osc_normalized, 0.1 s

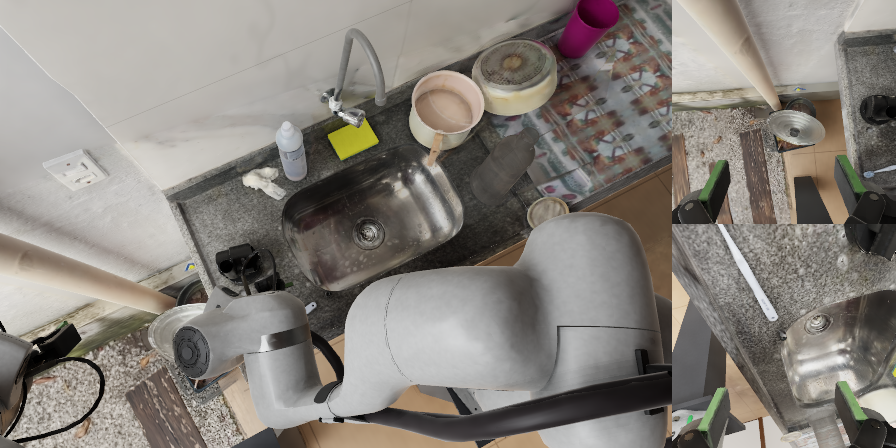R 258 8 150, 9 -41 -91, 98 -14 16, 90. L 351 358 394, 48 1 -88, -3 -100 -3, 90. Camera 124 -13 1104, 25 -13 -96, -45 -89 0

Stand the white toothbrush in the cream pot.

[-0.016, 0.069, -0.060, -0.035, 0.028, 0.054, -0.12, 0.000, 0.000, 0.000, 0.000, 0.000, 0.000, -0.99]
